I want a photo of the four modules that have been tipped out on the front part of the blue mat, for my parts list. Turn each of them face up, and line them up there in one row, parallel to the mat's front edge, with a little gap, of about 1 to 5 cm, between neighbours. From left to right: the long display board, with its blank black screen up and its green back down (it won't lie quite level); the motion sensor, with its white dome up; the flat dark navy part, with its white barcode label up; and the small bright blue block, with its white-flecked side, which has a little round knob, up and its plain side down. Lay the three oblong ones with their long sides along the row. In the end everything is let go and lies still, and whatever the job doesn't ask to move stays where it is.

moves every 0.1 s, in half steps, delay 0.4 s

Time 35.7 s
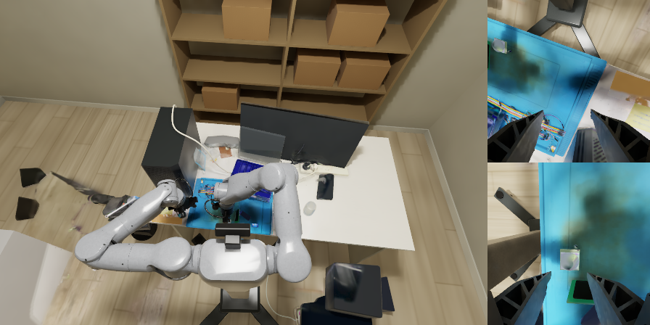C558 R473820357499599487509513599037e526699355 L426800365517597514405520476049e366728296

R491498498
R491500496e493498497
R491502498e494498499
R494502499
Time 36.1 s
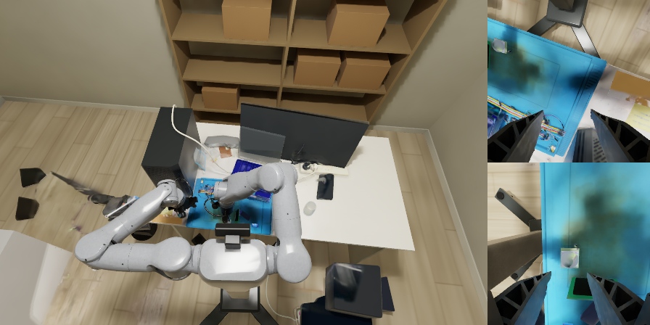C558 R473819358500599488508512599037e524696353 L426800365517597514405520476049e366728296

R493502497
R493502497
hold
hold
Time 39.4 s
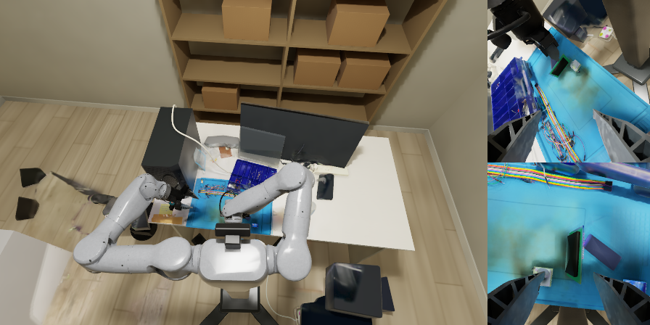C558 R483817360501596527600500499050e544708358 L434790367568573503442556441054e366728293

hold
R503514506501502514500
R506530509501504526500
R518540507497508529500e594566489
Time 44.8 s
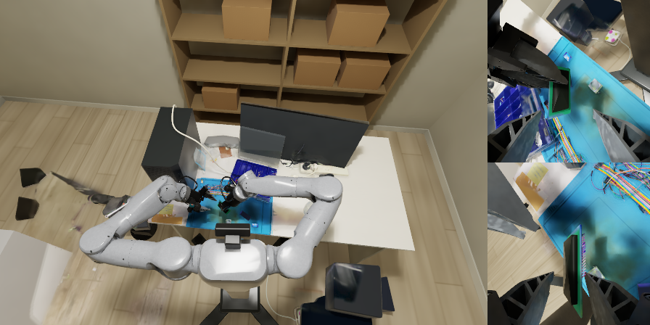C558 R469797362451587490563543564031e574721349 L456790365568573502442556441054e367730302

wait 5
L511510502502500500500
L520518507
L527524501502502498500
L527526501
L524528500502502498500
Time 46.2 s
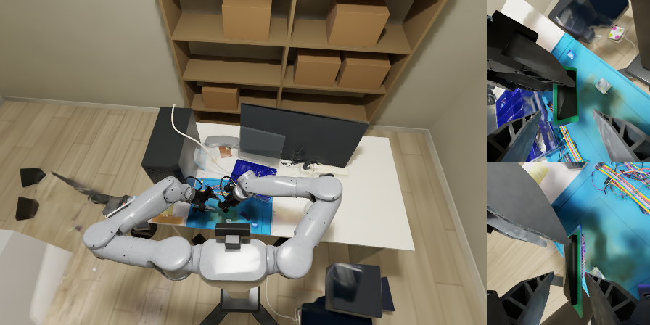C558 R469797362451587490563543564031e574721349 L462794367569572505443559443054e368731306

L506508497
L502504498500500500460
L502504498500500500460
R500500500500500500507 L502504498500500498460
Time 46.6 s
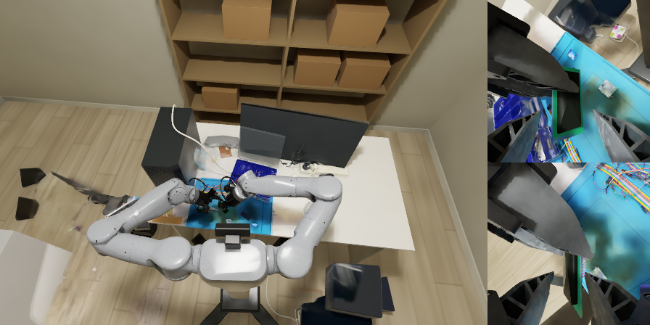C558 R469797362451586490563543564031e574721350 L465798368569572505443559443054e369732309

L504500497500500498463
L502500498500500500463
L502500498500500500463
R498500498500500500514
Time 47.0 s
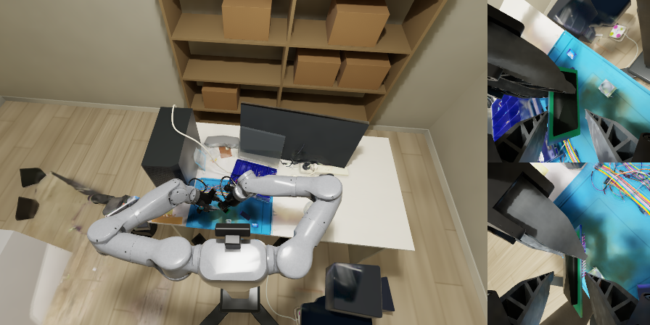C558 R469797362451587490563543564031e574720350 L465799368569572505443559443038e369733310

R498500498500500500512
R504494499500500500508e500482498
R511486502e505478493
R521470506 L479492496
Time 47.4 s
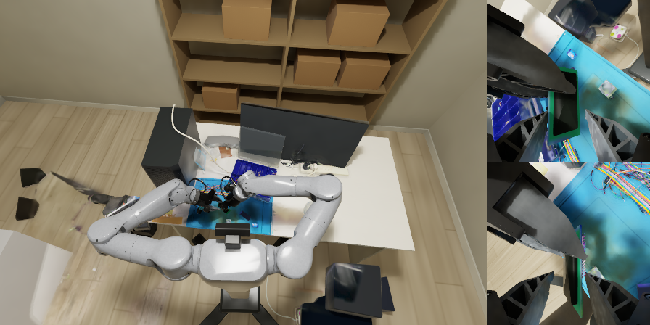C558 R469797362451587490563543564033e574719350 L466799367569572505443559443038e369733310

R530456507 L459484489
R539466511 L447494488495490505490
R547482512 L446508486490480510490
R550512509506500499500 L452526484484474513490
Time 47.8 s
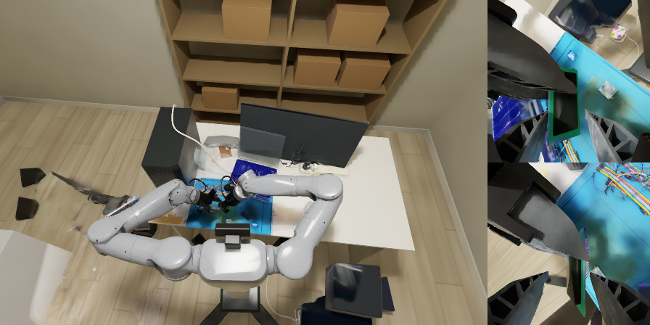C558 R469795361451586489563544564043e574717349 L465799367570572504443559443038e369732309

R550536507510502500500e537510469 L458536483481470516490
R544552498513502502500e537518469 L466548482479468516490
R542554498517502503500 L474552482478470514490
R536550495519500503500 L481556485476470515490
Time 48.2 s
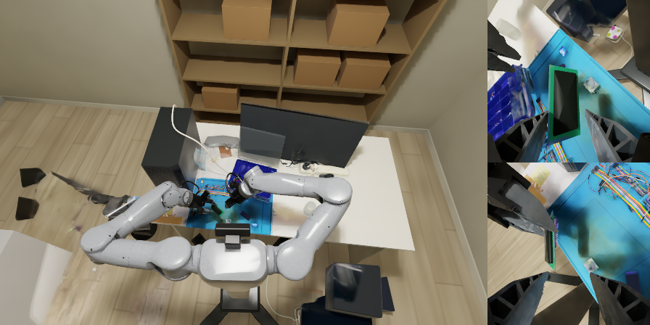C558 R476789363451587490562543566043e580715344 L456799364566575506446553435038e367730301

R531548494519500503500 L486556488477470517490
R526542495519502503500 L490558490479470516490
R523540494517502503500 L492558491478470514490
R521536494519500503500 L495560493476472515490
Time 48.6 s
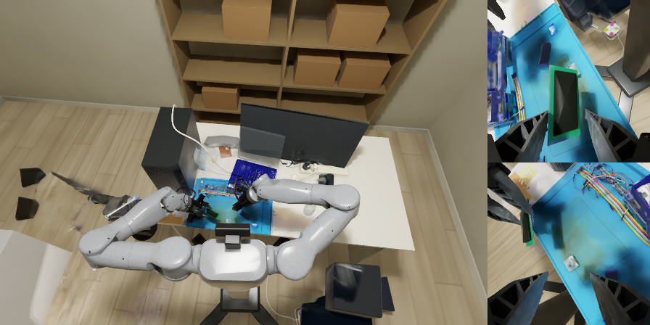C558 R485799364449586503561534571043e588719337 L449810361554584509460535415038e367731300

R519534494519500503500 L495560495477472517490
R515528495517502503500 L499552496480474514490e512534534
R515526495519502503500 L502544498484478511490e513534526
R513524495519502503500 L502530498491488506490
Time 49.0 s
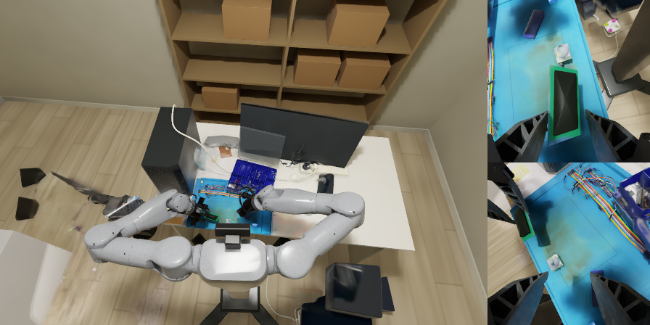C558 R488805364447584514560525576043e592723333 L447820360544590506475519405038e368733305

R513524495519502503500 L502522500
R512522498519500503500 L500514502
R513520494519500503500 L500510500
R511518496514502501500 L500506500500500500514
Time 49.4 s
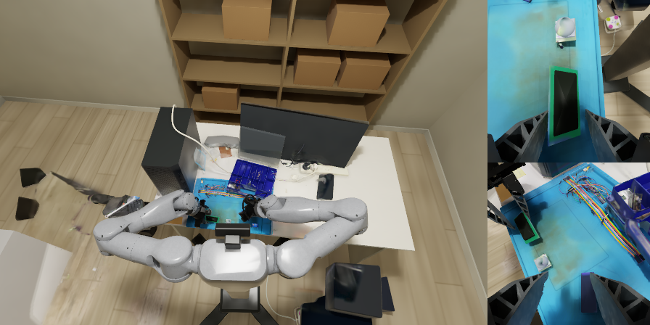C558 R490810364445578528559513579043e595727328 L446830359535594501491505401038e370739311

R511520494509502502500 L500504500500500500511
R508512499 L500498498500500500510
R508510499 L498492498
R506504501 L496480499
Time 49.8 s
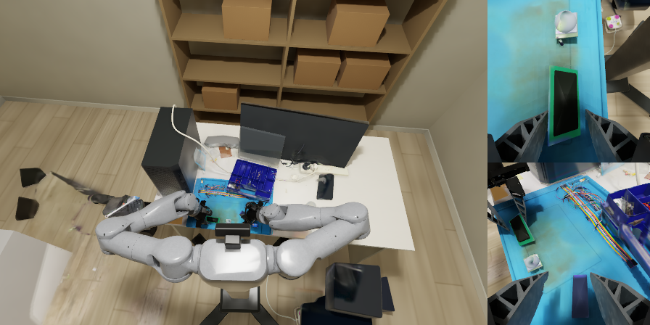C558 R492813364443572539559503581043e597730326 L446832360535594501491505401038e371740312

R504504501 L494468503
R504504501 L495462505
R504504501 L497466505
R504502499 L496472503
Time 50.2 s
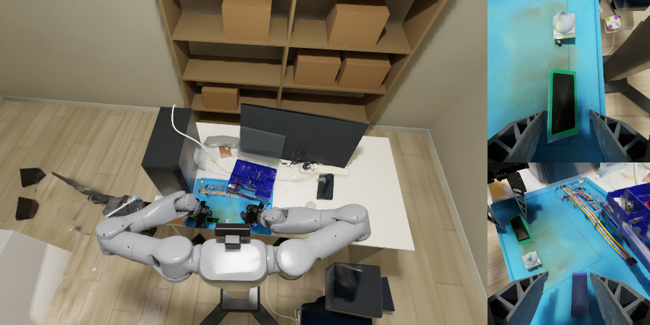C558 R492814364442571540559502581043e598731325 L446830359535594501491504401048e370739312

L496476503
L496480503
L499484504
L498486502
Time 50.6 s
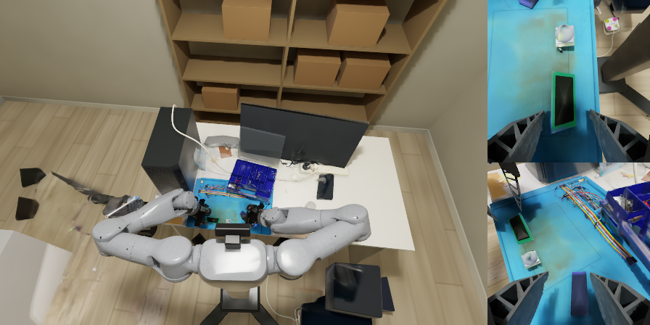C558 R493815364442571540559502581043e598731325 L446825359535594501491504401048e369737310

L496486503
L496488503
L497488505
L498490502
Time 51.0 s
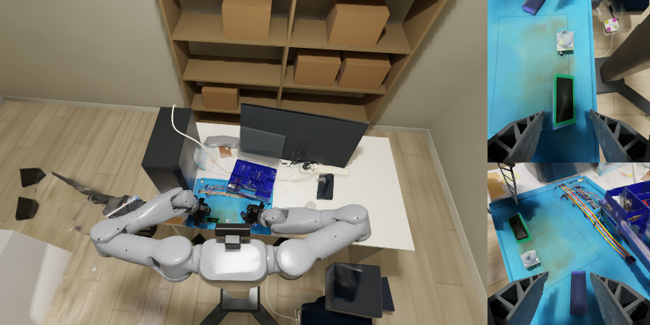C558 R493815364442571540559502581043e598731324 L446821359535594501491504401048e369736309

L498494502
L498496502
L496498503
L496498503
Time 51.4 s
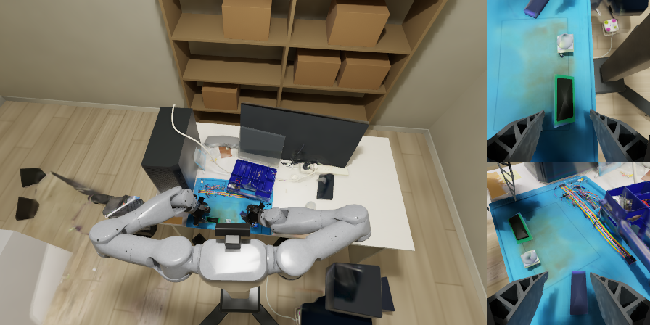C558 R493815364442571540559502581043e598731324 L446819359535594501491505401048e369736309

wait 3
R508518501494500491500
R518534501488500482500
R517540505488498480500
R512540508490498479500
R506542509490500479500
R498542509488498480500
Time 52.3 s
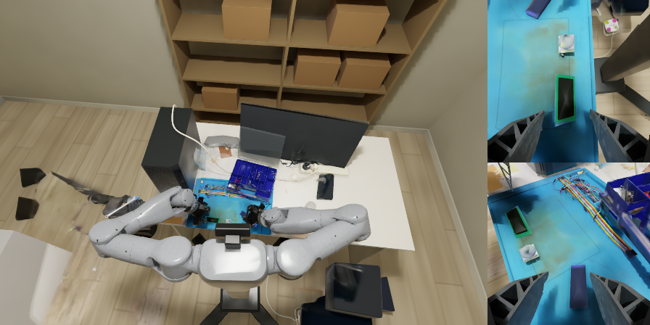C558 R495818363446575538559502580043e597731326 L446819359535594501491505401048e369735309

R489538508492498489500
R482532512
R485526507
R487518506
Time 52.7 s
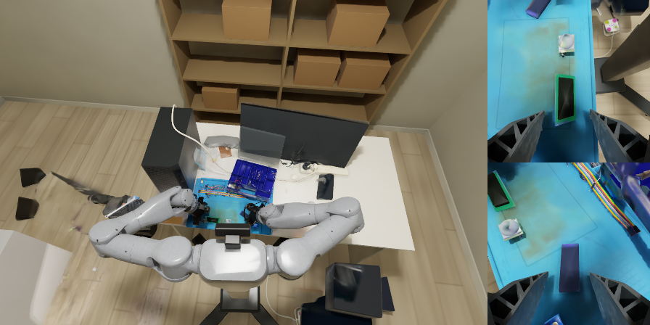C558 R498828364460587530560500580043e592732333 L445819359535594501491505401048e369735309

R491510506
R493504505
R495502505500500500460
R496502503500500500460
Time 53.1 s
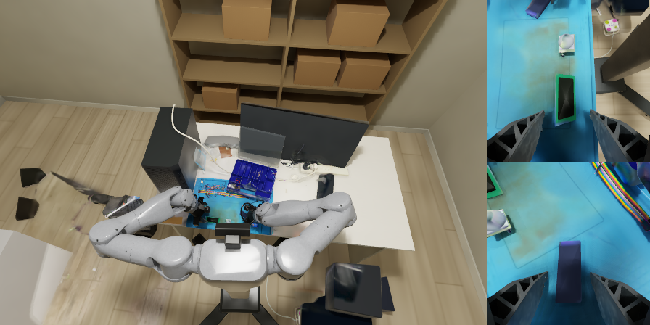C558 R496833366461587529559500580043e587734338 L445819359535594501491505401048e369735309

R498502498500498500470
R498502498500498500476
R500496498500500500476
R500492498500500500476
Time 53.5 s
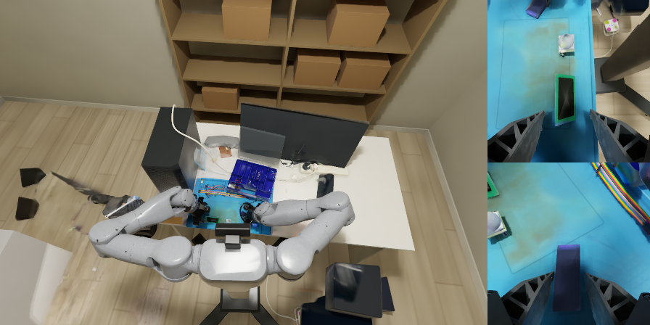C558 R495833367461587529559500580024e586735339 L445819359535594501491505401048e369735309

R502476498
R502464502
R501450504
R501442506
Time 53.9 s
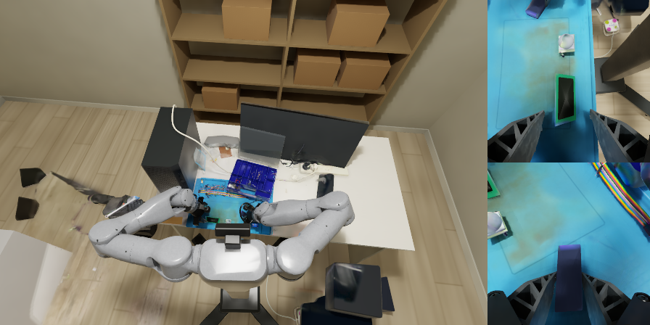C558 R495833366461587529559500581024e587734339 L445819359535594501491505401048e369735309

R501460508
R500482510
R501494504
R499496504
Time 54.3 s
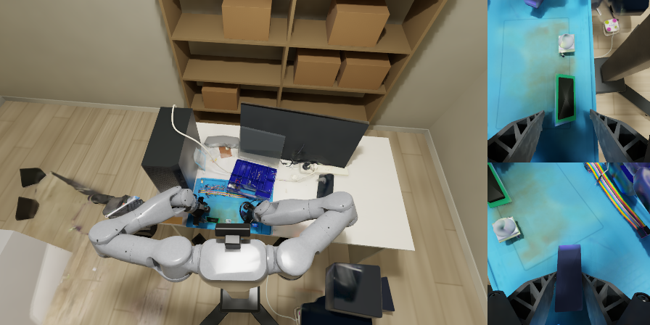C558 R496827365461588528559500581024e588732338 L445819359535594501491505401048e369735309

R499496504
R499496504
R501496504
R500498502
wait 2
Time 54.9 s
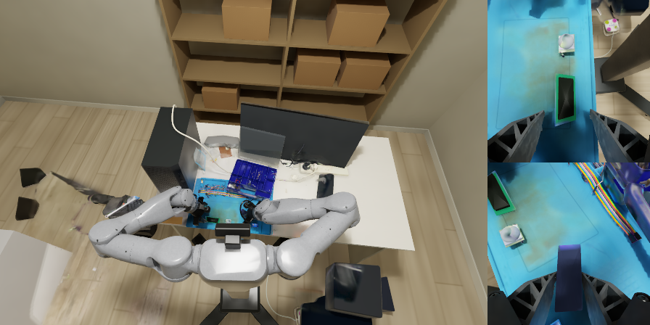C558 R496823366461587529559500581024e590730336 L445819359535594501491505401048e369735309

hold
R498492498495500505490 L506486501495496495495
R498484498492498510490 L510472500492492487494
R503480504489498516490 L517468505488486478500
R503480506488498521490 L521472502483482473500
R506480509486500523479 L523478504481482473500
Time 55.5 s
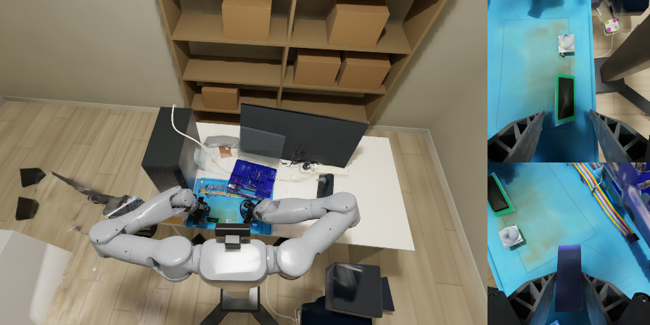C558 R495823365459587527559502581024e590729335 L446818359536593500492503400047e369735308

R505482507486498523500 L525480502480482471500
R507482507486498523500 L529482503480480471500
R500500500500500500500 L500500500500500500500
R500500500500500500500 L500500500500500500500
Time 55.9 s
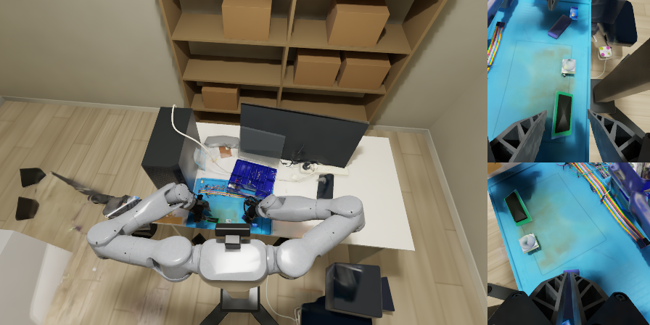C558 R494819365448583519555516582001e593728331 L450812359550586495502494400043e368734307

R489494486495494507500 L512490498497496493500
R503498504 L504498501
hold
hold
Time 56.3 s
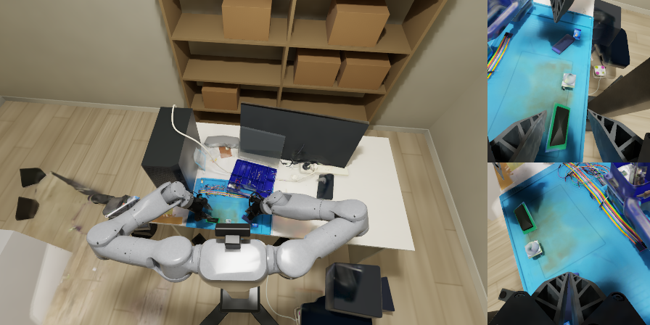C558 R494816364440579512551526582000e596728328 L453809359560579493508485401043e368735306

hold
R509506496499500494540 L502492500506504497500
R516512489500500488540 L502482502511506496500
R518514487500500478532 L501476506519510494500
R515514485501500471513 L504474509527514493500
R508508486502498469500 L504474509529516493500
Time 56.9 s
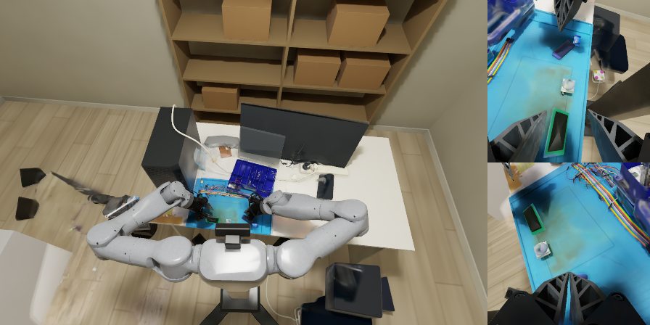C558 R494816364439578512551527582005e596728328 L454809360562578494509485401043e368734306

R506506487501496471500 L504476509529516493500
R504506489501496471500 L505478513529514493500
R504508491502496469500 L506480513529514493500
R499502492503496483500 L503488507517508495500
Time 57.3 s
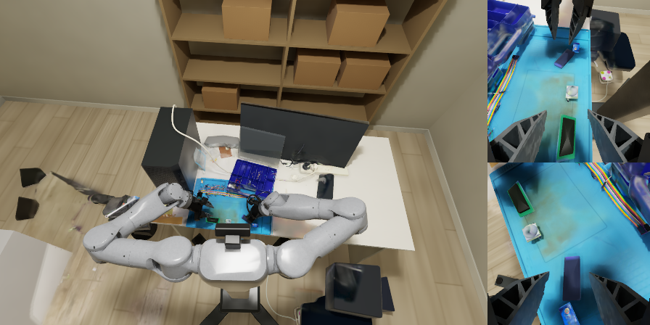C558 R499820362456589513557516581041e593726332 L455804361566575501498502400043e367732302

R497502493502496489500 L503492504515508495500
R503506495500498488500 L503490506521512494500
R501504494500496490500 L503494504516510497500
L502498502514508497500
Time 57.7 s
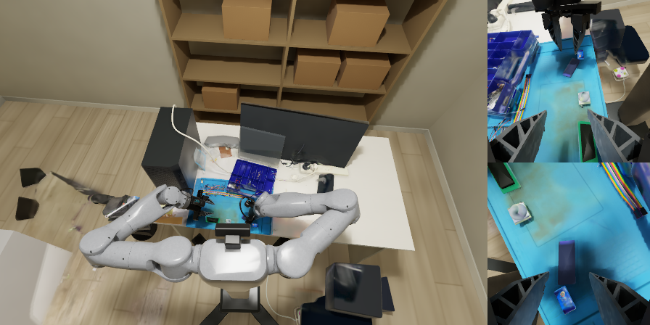C558 R501821361472595513558506581041e588725338 L456800363569572508490520402043e367731299

L505494503517510495500
L502496502517510495500
Re493486505 L503498504513508495500
Re493486505 L503498504511506496500
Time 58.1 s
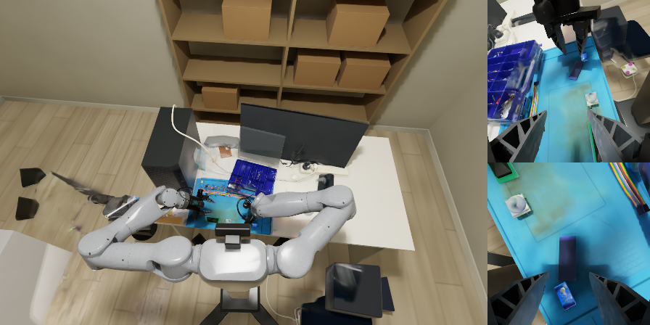C558 R501822360478597513557502582041e585724341 L456798365572568512485532407043e366730297

L503498506508504499500
hold
hold
hold
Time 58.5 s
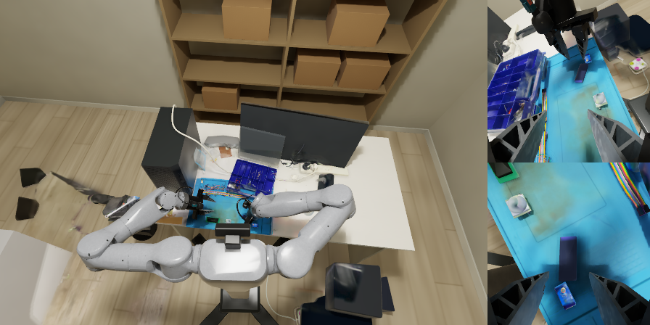C558 R501822360479597514556501583041e584723342 L457797366576563515480545413043e366730296

hold
hold
hold
hold
R496514501
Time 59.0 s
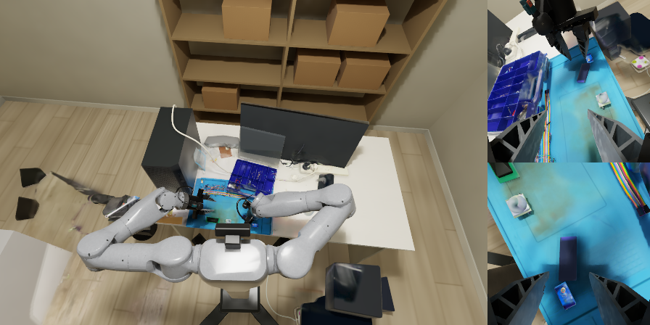C558 R501822360478597513556501583041e584723342 L457797366576563515479546413043e366730296

R493526503498502500500
R493536503
R493536503
R494536501
R492536501
